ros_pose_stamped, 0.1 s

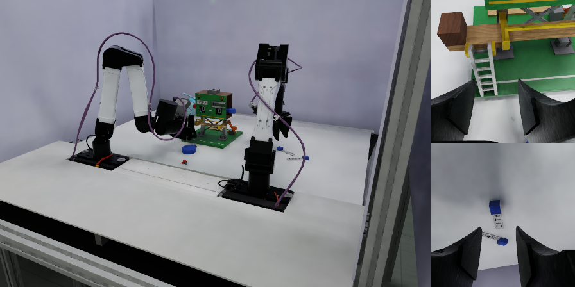R 384 -257 57, -1 0 -100, 89 -46 -1, 44. L 290 101 45, 98 -8 -19, -8 -100 -1, 55. Camera -878 -591 513, 84 41 -36, 44 -90 0
right_pose: {position: {x: 0.3844, y: -0.2569, z: 0.0570}, orientation: {x: -0.853, y: -0.522, z: 0.004, w: 0.001}}
right_gripper: {position: 0.0439}
left_pose: {position: {x: 0.2897, y: 0.1012, z: 0.0449}, orientation: {x: 0.772, y: -0.036, z: 0.635, w: 0.023}}
left_gripper: {position: 0.0548}

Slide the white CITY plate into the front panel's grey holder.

right_pose: {position: {x: 0.3843, y: -0.2569, z: 0.0569}, orientation: {x: -0.853, y: -0.522, z: 0.004, w: 0.002}}
right_gripper: {position: 0.0436}
left_pose: {position: {x: 0.2958, y: 0.1107, z: 0.0550}, orientation: {x: 0.760, y: -0.009, z: 0.649, w: 0.008}}
left_gripper: {position: 0.0553}
